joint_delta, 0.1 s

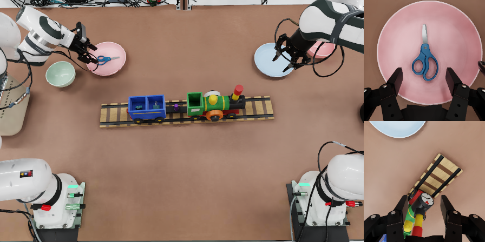R joints -9 -11 22 -134 21 121 54, 444 -362 242, -7 22 -97, -81 -59 -7, 53. L joints 6 33 -8 -111 -42 141 112, 637 441 50, 10 -48 -87, -98 -19 0, 74. Camera -94 16 1035, 36 1 -93, -1 -100 -1

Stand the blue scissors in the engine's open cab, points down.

R500500500500500500500501 L495521492501492522506500
